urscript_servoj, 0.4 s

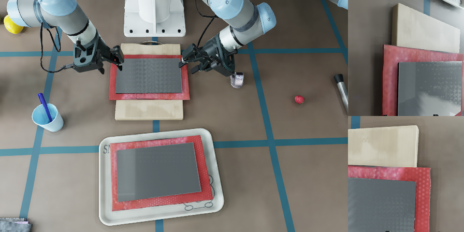R joints 26 -73 109 -69 111 75, 330 -156 68, 0 26 -96, 0 -96 -26, 66. L joints -26 -125 -101 50 -245 91, 333 111 72, -1 -65 -76, 0 -76 65, 61. Camera 850 2 799, -41 7 -91, 6 100 5
servoj([0.4501, -1.2784, 1.8967, -1.2069, 1.9424, 1.3104]) # right
rq_move(64) # right
servoj([-0.4581, -2.1781, -1.7690, 0.8752, -4.2697, 1.5959]) # left
rq_move(79) # left

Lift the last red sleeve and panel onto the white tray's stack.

servoj([0.4320, -1.2646, 1.8256, -1.1451, 1.9251, 1.3301]) # right
rq_move(65) # right
servoj([-0.4473, -2.1771, -1.7219, 0.8292, -4.2806, 1.5966]) # left
rq_move(80) # left
